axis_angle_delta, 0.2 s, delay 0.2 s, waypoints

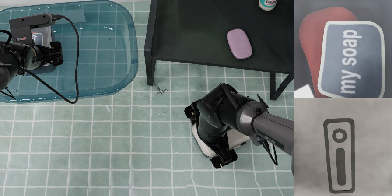R 240 -140 24, -1 -3 -100, -92 -38 2, 99. L 463 262 39, 47 5 -88, 12 -99 1, 88. Camera -5 9 890, 38 -1 -93, -4 -100 0

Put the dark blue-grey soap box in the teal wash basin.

right position: 0.0 -0.1 -0.8; rotation: -0.05 -0.74 0.67 1.2; gripper: 10.0
left position: -0.4 -0.1 -2.0; rotation: 0.50 0.78 -0.37 1.2; gripper: 4.7
